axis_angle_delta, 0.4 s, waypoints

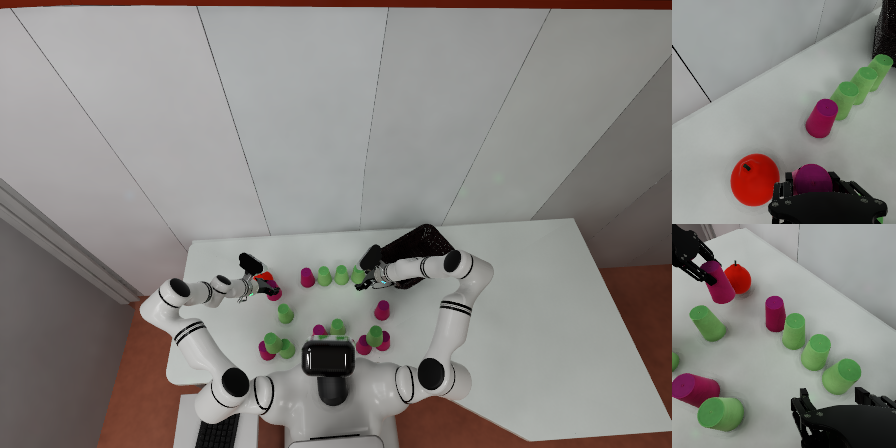R 419 -122 154, 31 38 -87, 77 -64 -1, 61. L 428 220 130, 38 -32 -86, -64 -77 0, 46. Camera -153 -14 1431, 54 -2 -84, -6 -100 -2

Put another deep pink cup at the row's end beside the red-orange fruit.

right position: -5.5 -5.7 0.6; rotation: -0.18 -0.55 -0.81 0.4; gripper: 6.2
left position: 4.4 -3.5 -0.8; rotation: -0.31 0.32 -0.90 0.3; gripper: 3.6
